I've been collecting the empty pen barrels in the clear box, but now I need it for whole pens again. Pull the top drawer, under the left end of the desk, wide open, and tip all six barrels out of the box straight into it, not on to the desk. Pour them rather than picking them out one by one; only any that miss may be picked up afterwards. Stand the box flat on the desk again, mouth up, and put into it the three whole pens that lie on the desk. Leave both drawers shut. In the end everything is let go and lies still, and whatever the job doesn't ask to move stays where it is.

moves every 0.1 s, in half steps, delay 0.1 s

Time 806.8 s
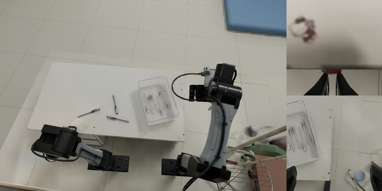C562 R567674342502587549600500497098 L402767313505587550600499493013

L494496454
L492496427
L492498410
L494498416499506502500
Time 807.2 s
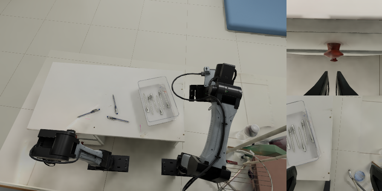C562 R567674342502587549600500497098 L401767307503585552600499495013

L500498433497508500500
L504498444497510500500
L507498453496508499500
L508498456497506498500
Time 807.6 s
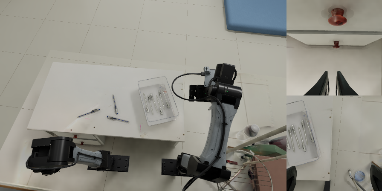C562 R567674342502587549600500497098 L399766297502585553600501494013

L507500460497506498500
L504502464495504496500
L505500466495504496500
L506500468495504496500
